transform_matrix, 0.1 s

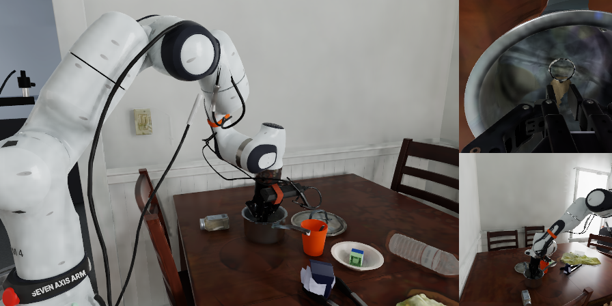R 622 -23 47, 4 15 -99, -93 38 3, 20. Camera -125 -592 527, 70 67 -24, 69 -73 -3
matrix: -0.377 -0.925 0.036 0.622 -0.913 0.378 0.153 -0.023 -0.155 0.025 -0.988 0.047; gripper: 0.020

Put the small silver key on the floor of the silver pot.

matrix: -0.380 -0.924 0.049 0.627 -0.912 0.383 0.147 -0.022 -0.154 0.011 -0.988 0.028; gripper: 0.000
